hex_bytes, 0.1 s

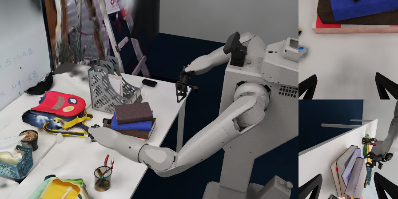R 186 1200 1773, -34 43 -84, -16 -90 -40, 78. L -237 1268 1449, 18 77 62, 96 0 -28, 89. Base. Camera 1360, 0 56 83, 100 0 0

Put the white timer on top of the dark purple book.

7FC8087FF8008008001E680080080080080080001483A805800
